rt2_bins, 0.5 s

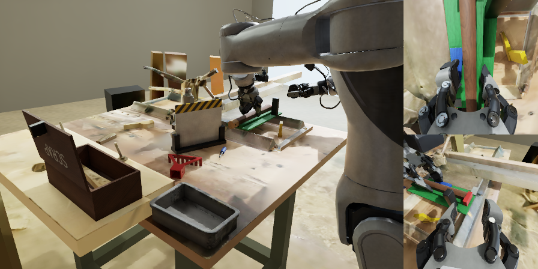R 414 -338 132, 88 41 -25, 42 -91 0, 51. L 469 -162 77, 2 -46 -89, -100 -4 0, 39. Camera -155 789 427, 64 -67 -37, -73 -69 0

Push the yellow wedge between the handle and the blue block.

0 128 128 128 128 128 128 149 124 127 154 127 129 131 167
